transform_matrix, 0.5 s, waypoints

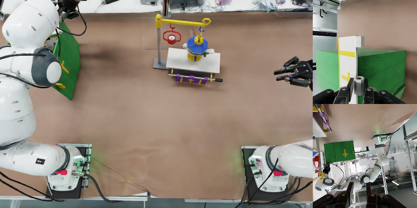R 306 -445 371, -10 97 -21, -99 -7 14, 24. L 699 547 279, -12 69 -71, 13 -70 -70, 18. Camera -38 26 1051, 32 2 -95, 0 -100 -2
right matrix: -0.124 -0.987 -0.101 0.306 -0.219 -0.072 0.973 -0.445 -0.968 0.142 -0.207 0.371; gripper: 0.024
left matrix: 0.985 0.128 -0.116 0.699 0.173 -0.699 0.694 0.547 0.008 -0.704 -0.710 0.279; gripper: 0.018

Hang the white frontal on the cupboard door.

right matrix: -0.123 -0.987 -0.101 0.306 -0.219 -0.073 0.973 -0.445 -0.968 0.142 -0.207 0.372
left matrix: 0.985 0.127 -0.118 0.677 0.173 -0.700 0.693 0.546 0.005 -0.703 -0.711 0.315; gripper: 0.000
